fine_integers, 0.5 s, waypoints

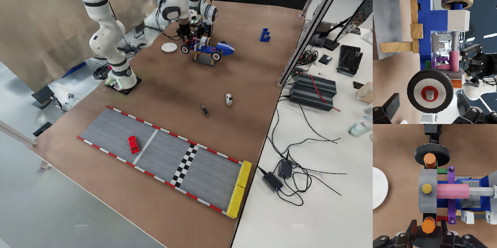R 239 -54 160, -4 27 -96, 99 11 -1, 41. L 225 103 107, 1 -100 -2, 1 -2 100, 88. Camera 846 -1128 869, -28 48 -83, 87 49 -2
23907,-5385,15994,-19482,-21724,-2556,4053,22485,10320,10747,15895,120,4,8755

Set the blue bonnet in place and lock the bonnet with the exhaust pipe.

27537,-10767,21052,-18767,-22467,-2926,8800,24986,17170,11140,16629,-1500,-127,8800
